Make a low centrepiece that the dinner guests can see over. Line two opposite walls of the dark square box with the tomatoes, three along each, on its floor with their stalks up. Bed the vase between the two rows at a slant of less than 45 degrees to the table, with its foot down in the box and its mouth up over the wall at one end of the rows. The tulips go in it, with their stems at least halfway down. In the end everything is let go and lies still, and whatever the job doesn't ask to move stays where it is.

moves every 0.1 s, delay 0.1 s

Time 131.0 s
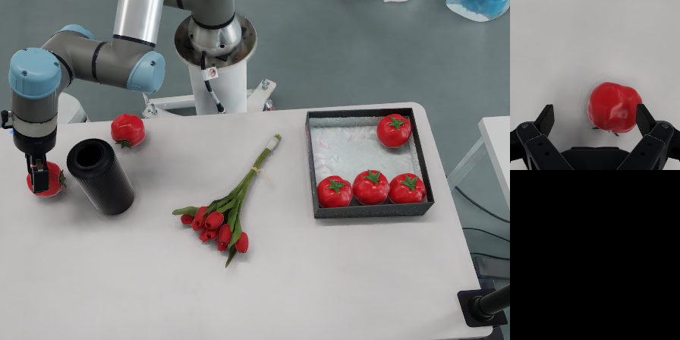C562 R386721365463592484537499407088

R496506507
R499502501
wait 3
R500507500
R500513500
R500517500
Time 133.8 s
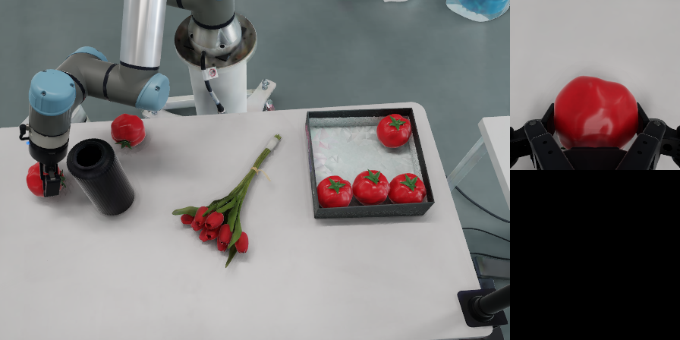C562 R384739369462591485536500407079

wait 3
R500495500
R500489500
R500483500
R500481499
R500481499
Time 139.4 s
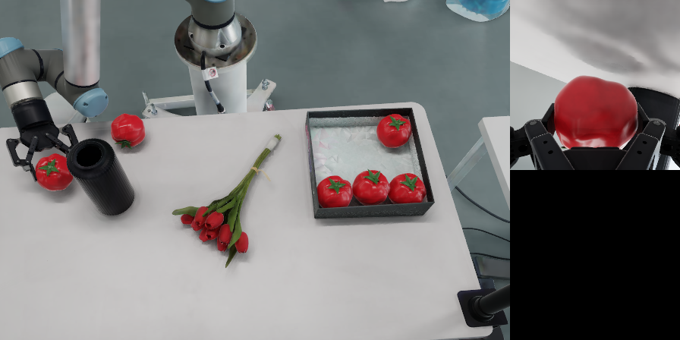C562 R392733368537544418421468448079

R499508499
R500509500
R500508500
R500505500
R500504500
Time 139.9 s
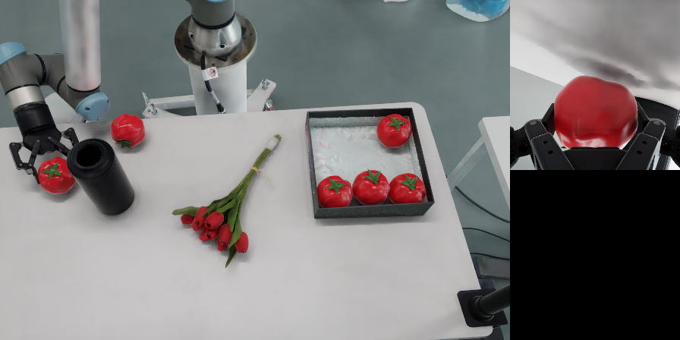C562 R392736368537544418421468448079

hold
hold
R500500500500500500514
R500500500500500500510
R500500500500500500510
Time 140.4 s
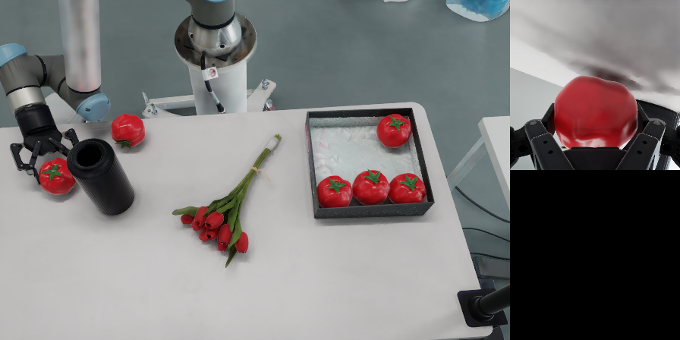C562 R392737368537544418421468448079

R500500500500500500508
R500500500
hold
hold
hold
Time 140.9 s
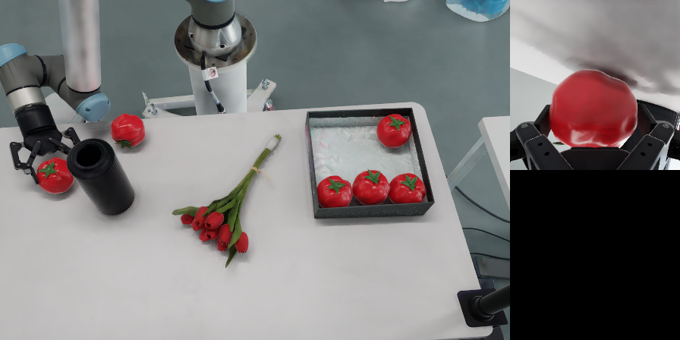C562 R392737368537544418421468448088

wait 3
R498494502
R497489505
R496485508
R497485509
R497485508
R497484508
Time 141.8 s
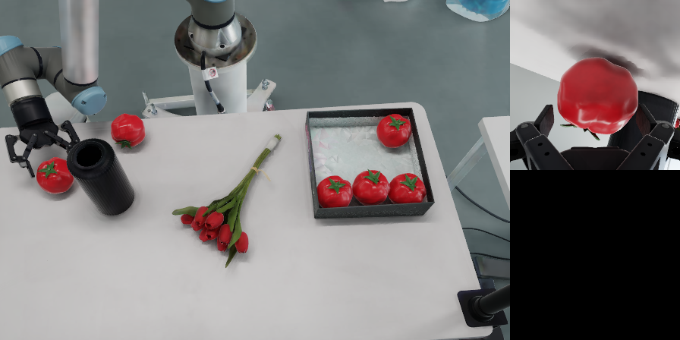C562 R391733371537544418421468448088

R496485508
R496485508
R497485508
R497484508
R497484509
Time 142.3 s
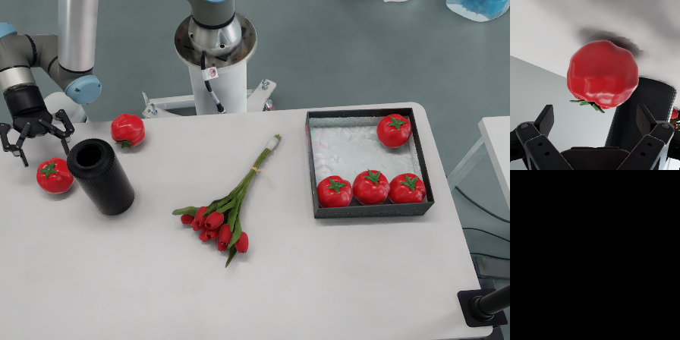C562 R389726374537544418421468448088

R496485508
R497486508
R498491505
R500495502
hold
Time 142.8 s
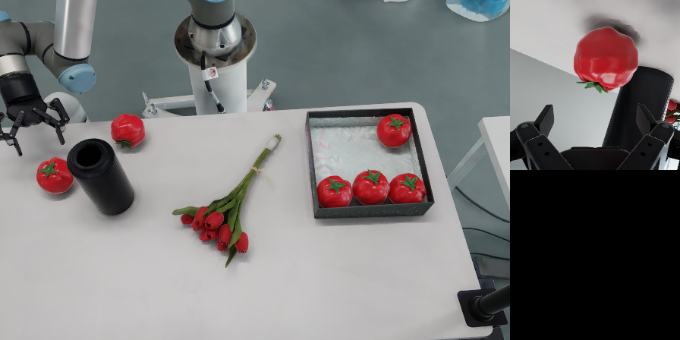C562 R388721377537544418421468448088

hold
R501500499502500500500
R504501495508501500500
R508504492516503500500
R513505492523504501500
R516506498527504502500
